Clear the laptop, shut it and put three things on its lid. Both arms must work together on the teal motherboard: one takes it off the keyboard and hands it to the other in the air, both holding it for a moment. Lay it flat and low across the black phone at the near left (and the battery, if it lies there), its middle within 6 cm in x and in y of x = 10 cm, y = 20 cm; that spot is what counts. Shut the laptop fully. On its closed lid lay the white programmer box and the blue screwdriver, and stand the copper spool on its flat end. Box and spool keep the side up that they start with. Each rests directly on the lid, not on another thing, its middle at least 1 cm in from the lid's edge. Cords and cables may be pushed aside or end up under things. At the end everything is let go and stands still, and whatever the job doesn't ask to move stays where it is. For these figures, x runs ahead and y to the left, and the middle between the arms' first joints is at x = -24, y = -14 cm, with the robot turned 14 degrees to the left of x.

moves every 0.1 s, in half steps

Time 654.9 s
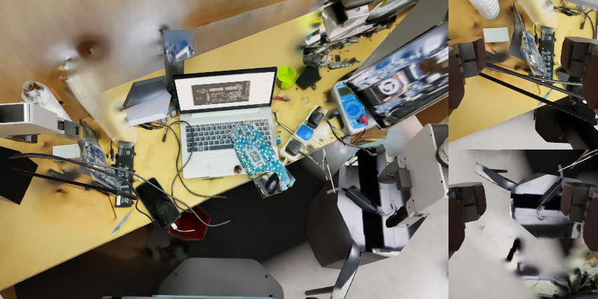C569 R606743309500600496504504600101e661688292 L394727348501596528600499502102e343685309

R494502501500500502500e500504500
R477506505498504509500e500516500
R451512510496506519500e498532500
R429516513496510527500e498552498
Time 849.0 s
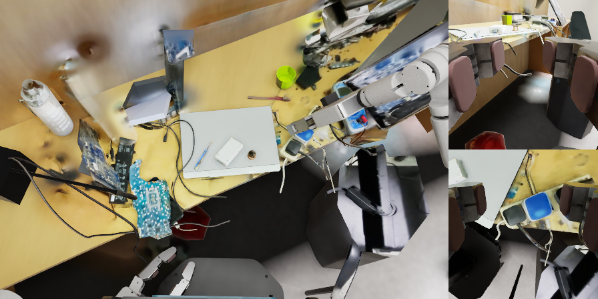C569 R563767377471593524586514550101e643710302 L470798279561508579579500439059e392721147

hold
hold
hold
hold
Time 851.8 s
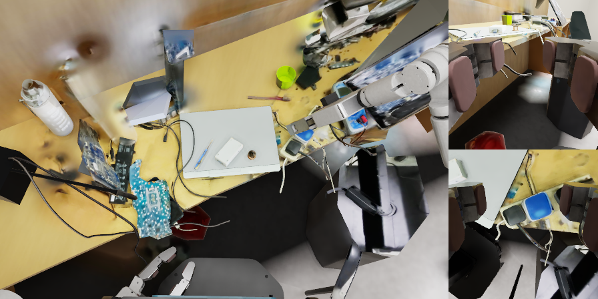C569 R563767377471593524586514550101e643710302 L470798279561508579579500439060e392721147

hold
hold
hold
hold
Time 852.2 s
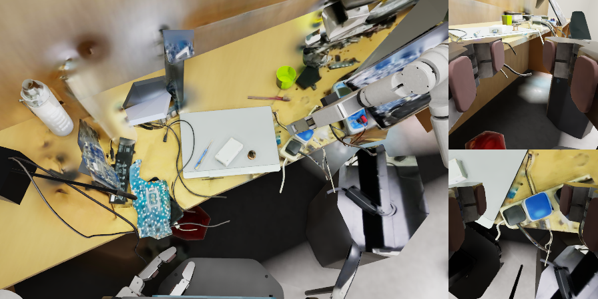C569 R563767377471593524586514550101e643710302 L470798279561508579579500439060e392721147

hold
hold
hold
hold
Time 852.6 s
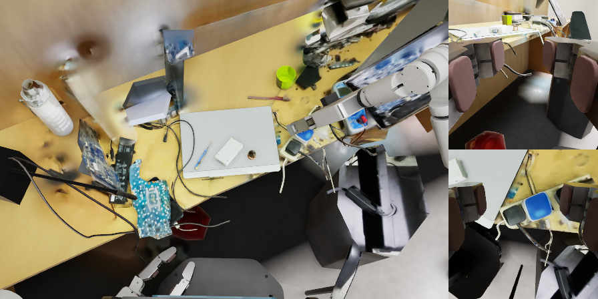C569 R563767377471593524586514550101e643710302 L470798279561508579579500439060e392721147

hold
hold
hold
hold
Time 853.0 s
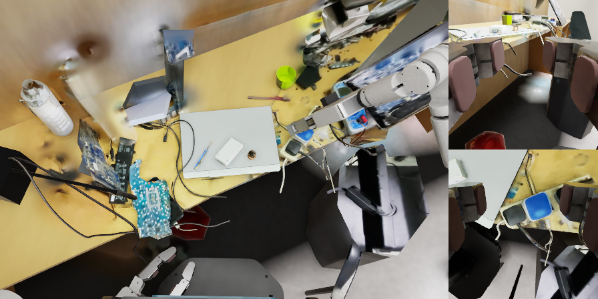C569 R563767377471593524586514550101e643710302 L470798279561508579579500439061e392721147

hold
hold
hold
hold
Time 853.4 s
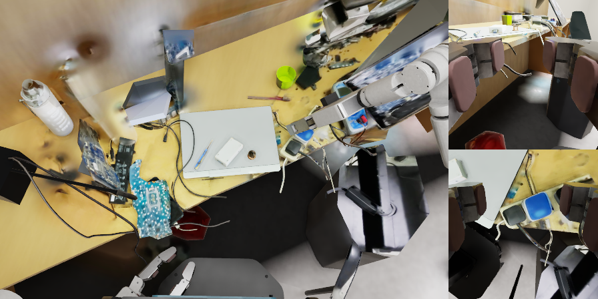C569 R563767377471593524586514550101e643710302 L470798279561508579579500439061e392721147

hold
hold
hold
hold
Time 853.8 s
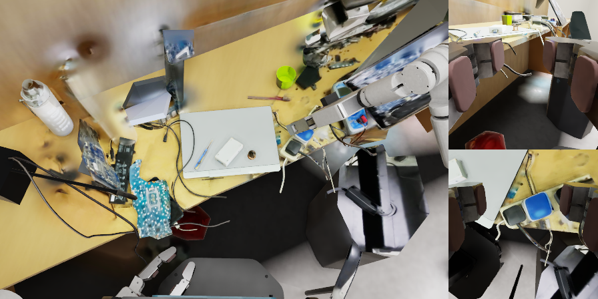C569 R563767377471593524586514550101e643710302 L470798279561508579579500439061e392721147

hold
hold
hold
hold
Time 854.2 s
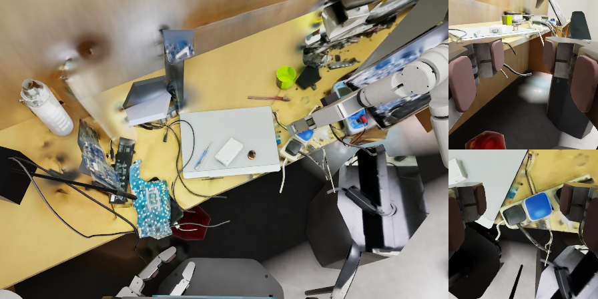C569 R563767377471593524586514550101e643710302 L470798279561508579579500439061e392721147

hold
hold
hold
hold
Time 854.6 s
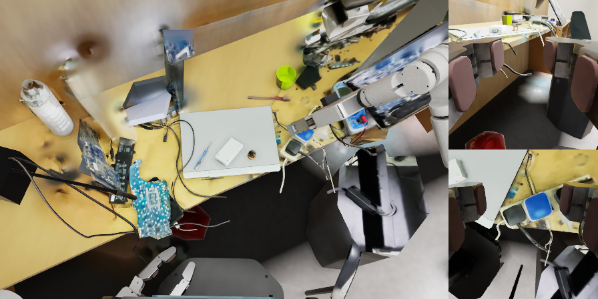C569 R563767377471593524586514550101e643710302 L470798279561508579579500439061e392721147

hold
hold
hold
hold
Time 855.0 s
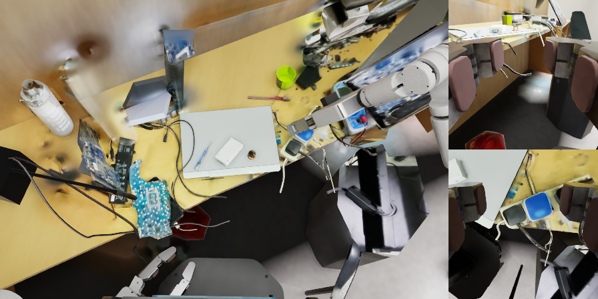C569 R563767377471593524586514550101e643710302 L470798279561508579579500439062e392721147

hold
hold
hold
hold
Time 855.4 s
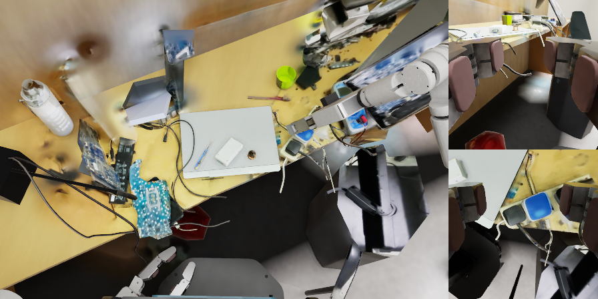C569 R563767377471593524586514550101e643710302 L470798279561508579579500439062e392721147

hold
hold
hold
hold
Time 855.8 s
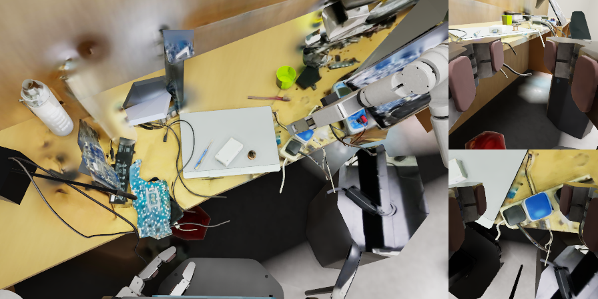C569 R563767377471593524586514550101e643710302 L470798279561508579579500439062e392721147

hold
hold
hold
hold
